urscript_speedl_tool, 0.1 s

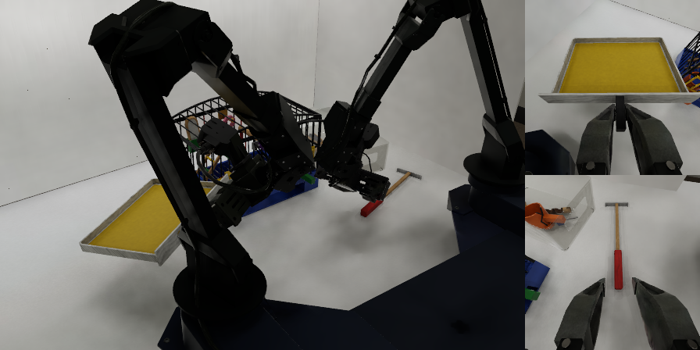R 214 603 978, 47 67 58, 78 -1 -62, 37. L -87 495 729, -66 68 31, 40 -3 92, 12. Camera 668, 0 50 87, 100 0 0

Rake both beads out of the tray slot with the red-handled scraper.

speedl(in_tool([0.000, 0.000, 0.000, 0.00, 0.00, 0.00]), a=5) # right
rq_move(113) # right
speedl(in_tool([0.000, 0.000, 0.000, 0.00, -0.02, 0.03]), a=5) # left
rq_move(255) # left
